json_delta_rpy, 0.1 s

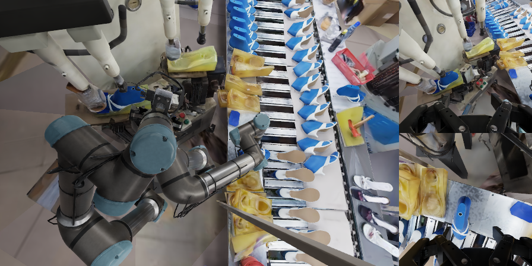R 201 -489 243, -11 -15 -98, 98 15 -13, 87. L 212 -6 784, 56 8 -82, -25 -93 -27, 87. Camera -25 -84 1347, 27 -8 -96, -10 -99 5

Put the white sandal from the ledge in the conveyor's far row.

{"right": {"position": {"x": -5.7, "y": -8.6, "z": -13.3}, "rotation": {"roll": 1.2, "pitch": -1.0, "yaw": -1.6}}, "left": {"position": {"x": 1.6, "y": -2.1, "z": 0.1}, "rotation": {"roll": -1.0, "pitch": 0.4, "yaw": 0.3}}}
